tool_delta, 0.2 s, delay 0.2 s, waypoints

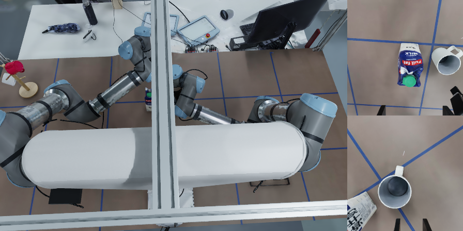R 5 1324 711, 0 100 0, 86 0 -51, 39. L -148 1215 770, 3 93 -38, 99 1 11, 87. Camera 1507, 0 91 42, 100 0 0

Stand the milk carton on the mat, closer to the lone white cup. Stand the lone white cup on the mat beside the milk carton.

R499498500500499499499 L502500499500500500501
